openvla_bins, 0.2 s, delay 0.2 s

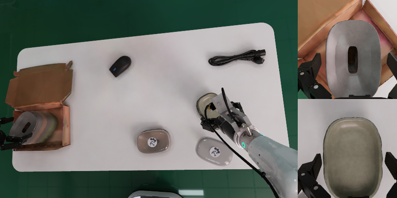R 248 40 795, -8 -27 96, 86 -50 -7, 99. L -499 108 831, 39 -24 89, 80 56 -21, 102. Camera 894, -16 -13 -98

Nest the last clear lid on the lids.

113 136 121 124 127 110 255 128 129 127 128 128 128 255
